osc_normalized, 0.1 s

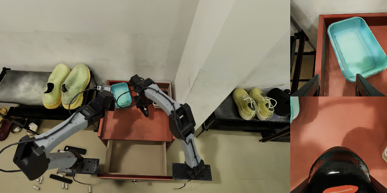R 354 -21 459, 10 4 -99, 37 -93 0, 49. L 334 173 542, 75 1 -66, 0 -100 -1, 41. Camera -103 -37 1345, 50 0 -86, 5 -100 2

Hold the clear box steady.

[0.003, 0.000, 0.003, 0.005, 0.003, -0.001, 0.08, 0.000, 0.000, 0.000, 0.000, 0.000, 0.000, 0.18]
